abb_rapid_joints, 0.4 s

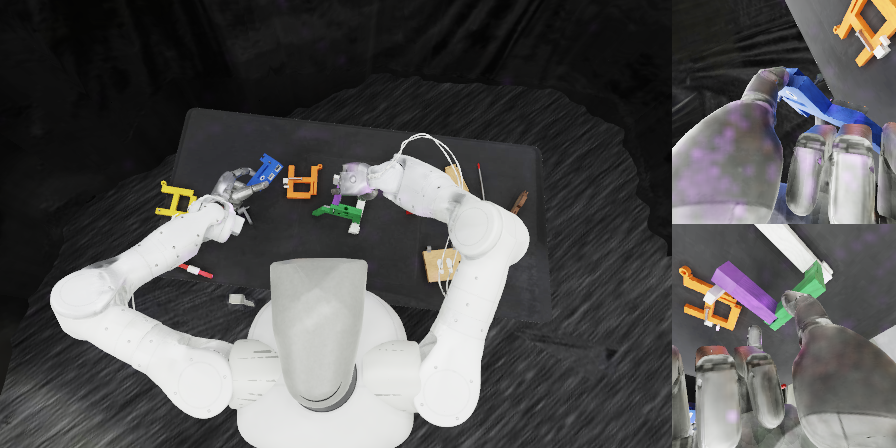R joints 110 -20 -54 80 -104 -26 21, 490 -57 153, 24 3 -97, -28 -95 -10, 39, tips -48 -72 200, -45 -120 200, -24 -78 98, -3 -82 92, 18 -87 80. L joints 105 -65 -40 108 -16 -31 -17, 506 206 192, 36 -75 -55, 60 64 -47, 51, tips -50 64 199, -50 126 200, -25 75 101, -5 78 96, 15 80 86. Camera 42 -27 1288, 30 1 -96, 2 -100 -1
T_ROB_R: MoveAbsJ [110.4,-20.3,-53.6,79.6,-104.5,-26.4,21.0], vmax, fine, tool0;
T_ROB_R: g_MoveTo 39.4;
T_ROB_R: Set_thumb [-48.1,-71.6,199.9];
T_ROB_R: Set_index [-45.5,-119.7,200.3];
T_ROB_R: Set_middle [-23.6,-78.0,98.2];
T_ROB_R: Set_ring [-2.6,-81.6,91.8];
T_ROB_R: Set_little [17.5,-86.7,80.2];
T_ROB_L: MoveAbsJ [105.1,-65.5,-40.0,107.9,-16.2,-30.6,-17.0], vmax, fine, tool0;
T_ROB_L: g_MoveTo 50.5;
T_ROB_L: Set_thumb [-49.6,64.1,199.5];
T_ROB_L: Set_index [-49.6,126.1,200.0];
T_ROB_L: Set_middle [-25.4,74.9,100.6];
T_ROB_L: Set_ring [-5.2,77.6,96.0];
T_ROB_L: Set_little [15.2,80.4,85.8];

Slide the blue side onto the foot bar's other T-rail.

T_ROB_R: MoveAbsJ [112.9,-22.8,-55.5,81.7,-102.1,-28.5,21.8], vmax, fine, tool0;
T_ROB_R: g_MoveTo 42.0;
T_ROB_R: Set_thumb [-47.8,-72.1,199.8];
T_ROB_R: Set_index [-45.2,-118.8,200.2];
T_ROB_R: Set_ring [-2.7,-81.7,91.8];
T_ROB_L: MoveAbsJ [105.7,-66.7,-39.3,109.7,-15.4,-28.2,-15.9], vmax, fine, tool0;
T_ROB_L: g_MoveTo 4.9;
T_ROB_L: Set_little [15.2,80.5,85.7];
